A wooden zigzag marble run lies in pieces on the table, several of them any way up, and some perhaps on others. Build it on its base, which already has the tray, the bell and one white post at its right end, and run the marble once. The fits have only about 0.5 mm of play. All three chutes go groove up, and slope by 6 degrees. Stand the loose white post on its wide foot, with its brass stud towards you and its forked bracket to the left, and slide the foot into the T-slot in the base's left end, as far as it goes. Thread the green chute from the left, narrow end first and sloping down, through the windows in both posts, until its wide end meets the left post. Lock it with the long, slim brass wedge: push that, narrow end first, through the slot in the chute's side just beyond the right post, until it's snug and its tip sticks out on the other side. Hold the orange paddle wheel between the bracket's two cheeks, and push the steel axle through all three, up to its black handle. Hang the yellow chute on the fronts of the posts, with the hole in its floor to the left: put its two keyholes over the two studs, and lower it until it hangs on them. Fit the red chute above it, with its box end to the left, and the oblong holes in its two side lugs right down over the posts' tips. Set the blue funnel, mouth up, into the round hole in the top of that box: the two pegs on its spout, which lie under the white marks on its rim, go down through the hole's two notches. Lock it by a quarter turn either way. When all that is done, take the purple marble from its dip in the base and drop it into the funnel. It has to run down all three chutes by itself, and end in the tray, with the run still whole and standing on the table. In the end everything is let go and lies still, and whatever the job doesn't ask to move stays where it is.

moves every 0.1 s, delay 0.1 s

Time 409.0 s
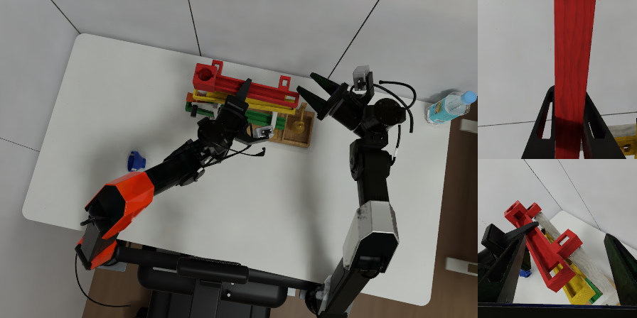C580 R537687326423502564553558562071 L507694330545504589490599501019

L503507500
L503508501
L502509502
L500509503
L499510503500500503490
L499511501500500504490
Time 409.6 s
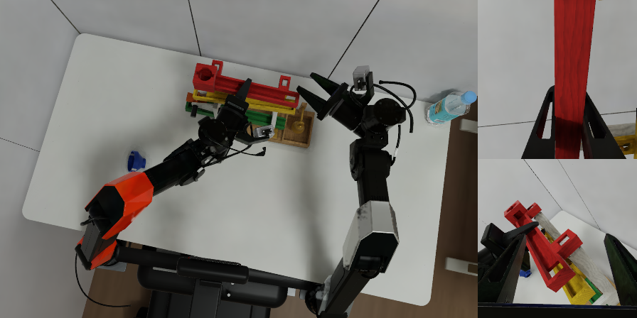C580 R537687326423502564553558562071 L507694330545504589490599500019

L500510499499499504490
L501508498499499504490
L502508498499500502490
L502508499498500501490
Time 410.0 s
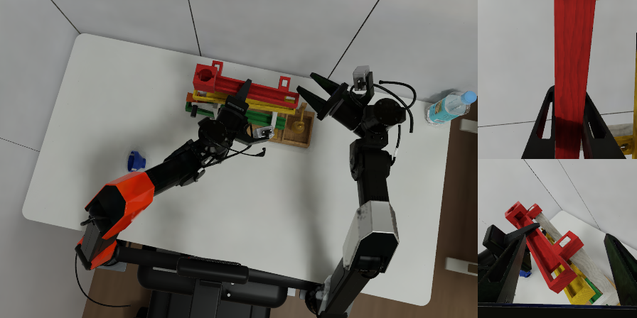C580 R537687326423502564553558562071 L507695330545504589489599501019

L503507501498500499490
L503508502498500499490
L502507502
L500507502500500502490
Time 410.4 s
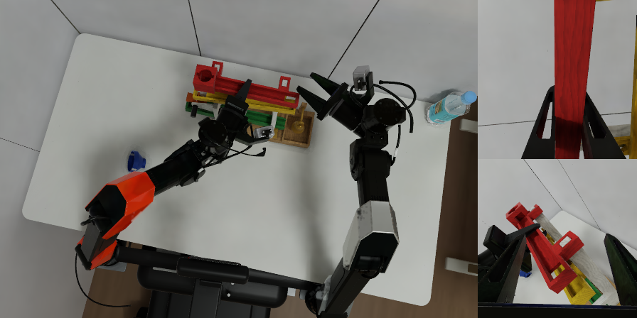C580 R537687326423502564553558562071 L507695330545504589491600500019

L500507501501500503490
L501507500501500503490
L501507500
L501507501
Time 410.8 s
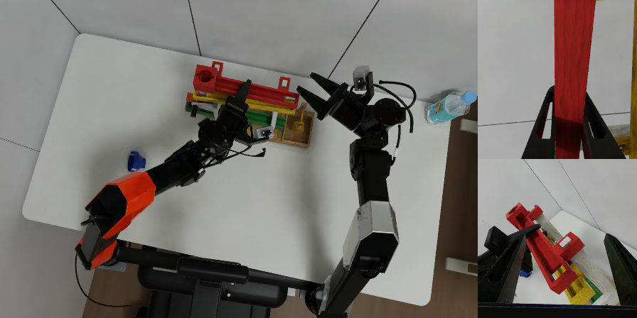C580 R537687326423502564553558562071 L507696330545503589490599502019

L501507501
L501507501
L501505501
L501503500
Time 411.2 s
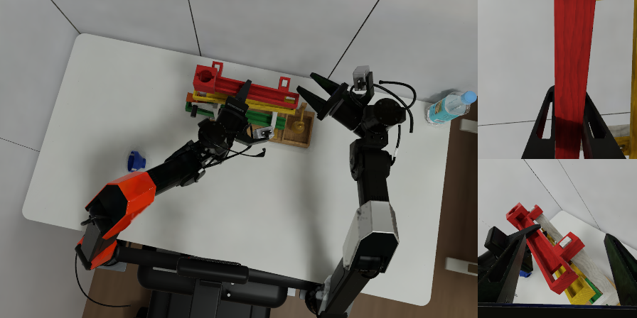C580 R537687326423502564553558562071 L507696330545503589489599502019

L501502500
L501502500
L500502501
L500502501
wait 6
L501501500500500501527
L500501500500500501527
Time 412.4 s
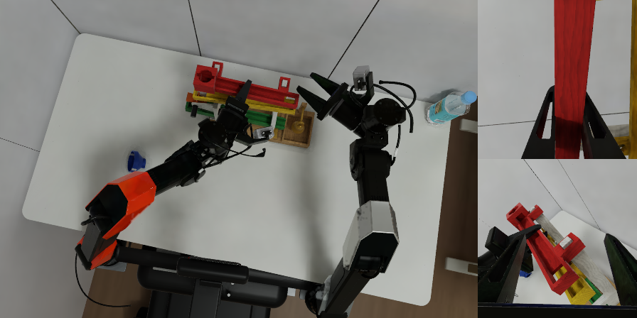C580 R537687326423502564553558562071 L507696330545504589489599502024

L500500500500500500520
L499495499
L499495499
L499496499
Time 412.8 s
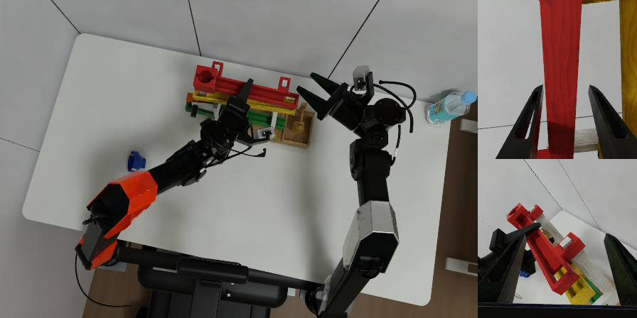C580 R537687326423502564553558562071 L507698331545505589488599501044

L499497500
L496497493
L493496486
L491494481
L492492480
L492491482
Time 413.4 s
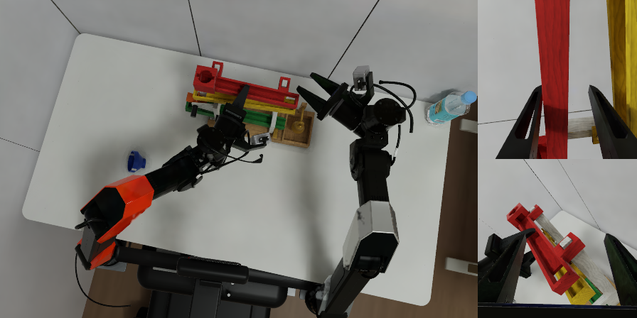C580 R537687326423502564553558562071 L505698326544506590487599500044

L494493487
L495494489
L496496491
L496497491
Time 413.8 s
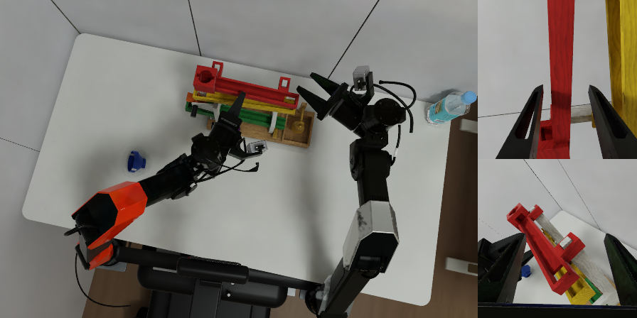C580 R537687326423502564553558562071 L502697322544505589487599500044

L496496491
L496496491
L497496492
L498497495
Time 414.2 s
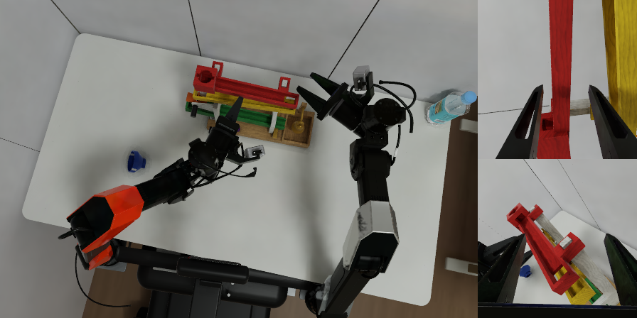C580 R537687326423502564553558562071 L501697319544505589488599501044

L499498497
L499498499
hold
hold
L497501498499498496540
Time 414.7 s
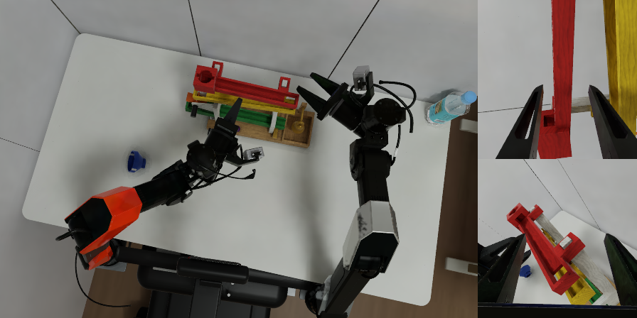C580 R537687326423502564553558562071 L501696318545505589488599501044

L495503497497495493540
L492506495494493490528
L490507493493492488509
L488508492493491487500
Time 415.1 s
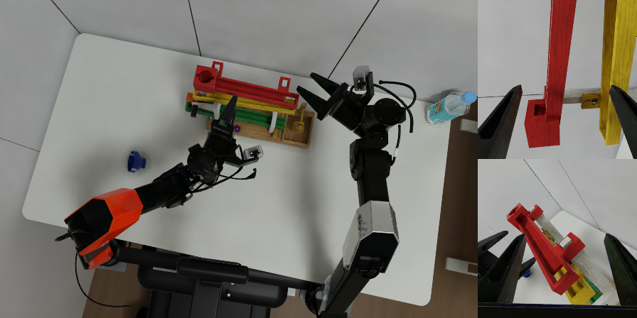C580 R537687326423502564553558562071 L497698318537506593499600494085

L487508491493490486500
L486508490493489486500
L486508490493490486500
L486509490494490486500
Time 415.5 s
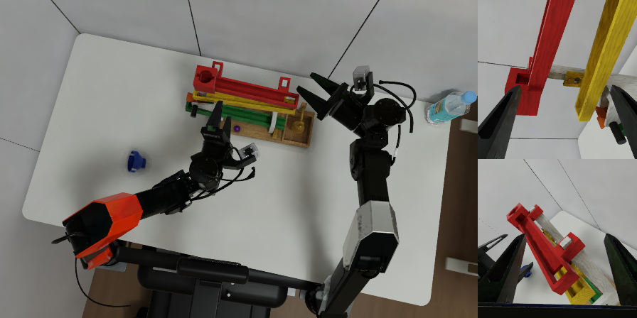C580 R537687326423502564553558562071 L491701315523509597522596486085

L485509491494489486500
L485510490494490486500
L485510490495490487500
L483510491496489487500
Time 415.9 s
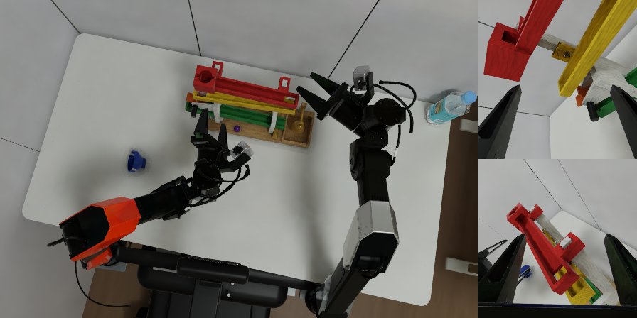C580 R537687326423502564553558562071 L485706312510514599545588483085

L483511491496489486500
L482511491496489486500
L482511491497489486500
L481511492498489485500
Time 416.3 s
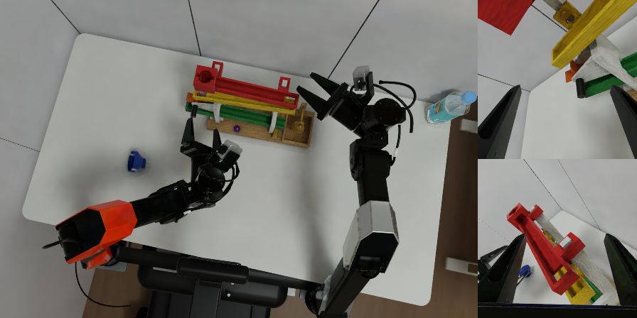C580 R537687326423502564553558562071 L477711308495520598567573489085

L480512492499489485500
L479513493499489486500
L479514494500489486500
L478514494500489485500
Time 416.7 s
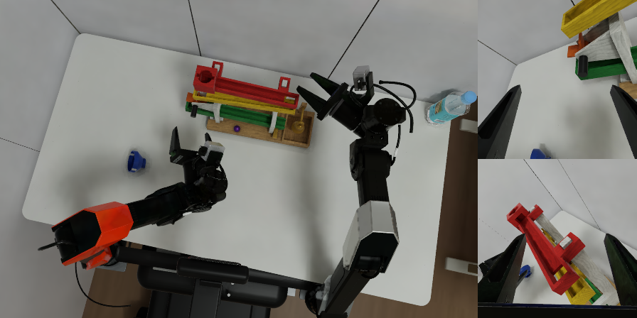C580 R537687326423502564553558562071 L469717305484524596584555500085

L477515495500490485500
L477514496501490486500
L476513496501489486500
L477514496500489486500
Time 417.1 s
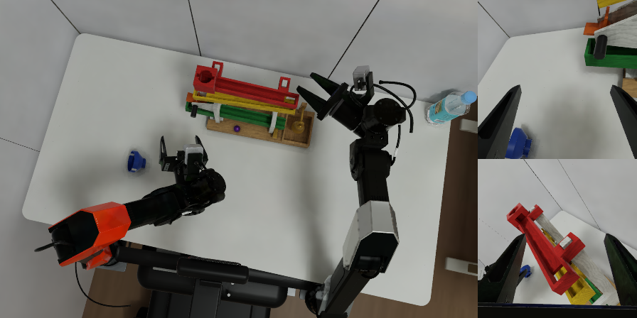C580 R537687326423502564553558562071 L460723303476528593593533514085

L478514496500489485500
L479514496500489485500
L479514496500489486500
L480514495500489486500
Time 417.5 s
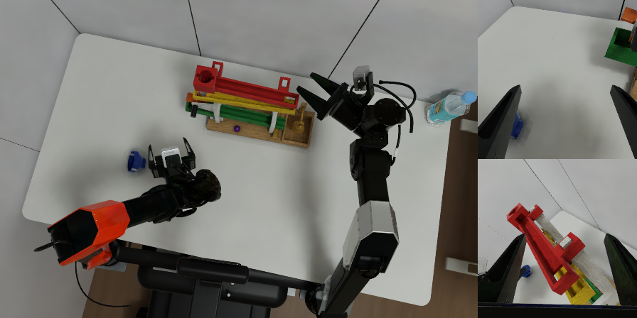C580 R537687326423502564553558562071 L453728301470533590595513527085

L481514494500488486500
L481514494500488487500
L483514493499488488500
L483514492499487487500
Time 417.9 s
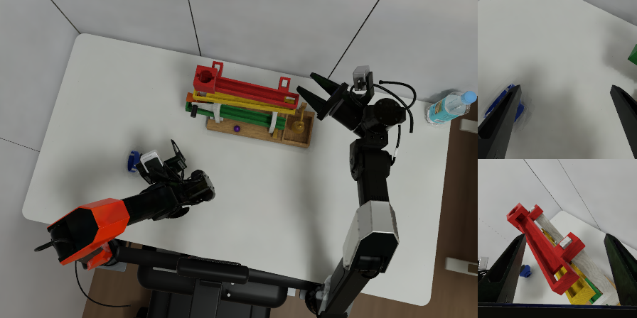C580 R537687326423502564553558562071 L445733299463540584590492543085

L484514492499487488500
L485513491500486488500
L486513491500486488500
L487513490500486489500
